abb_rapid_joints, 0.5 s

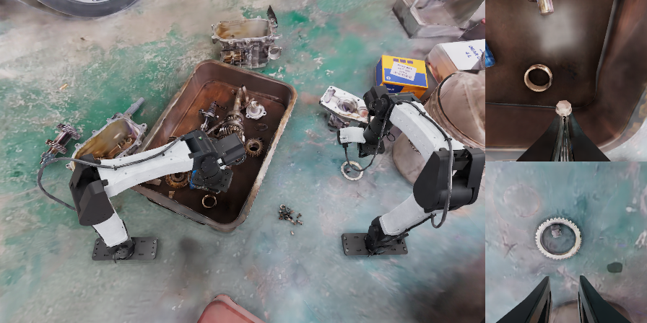R joints 4 93 74 -72 0 -81, 282 -380 126, -1 0 -100, 100 -9 -1, 26. L joints -62 101 86 -72 3 -44, 152 98 141, -1 -8 -100, -31 -95 8, 5. Camera -170 23 928, 47 0 -88, -2 -100 0
T_ROB_R: MoveAbsJ [4.1,93.0,74.3,-71.9,0.3,-80.9], vmax, fine, tool0;
T_ROB_R: g_MoveTo 26.0;
T_ROB_L: MoveAbsJ [-62.0,100.8,86.3,-71.8,2.7,-44.2], vmax, fine, tool0;
T_ROB_L: g_MoveTo 4.9;

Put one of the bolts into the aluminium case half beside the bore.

T_ROB_R: g_MoveTo 24.7;
T_ROB_L: MoveAbsJ [-33.5,82.6,73.9,-78.1,4.2,-6.6], vmax, fine, tool0;
T_ROB_L: g_MoveTo 0.0;
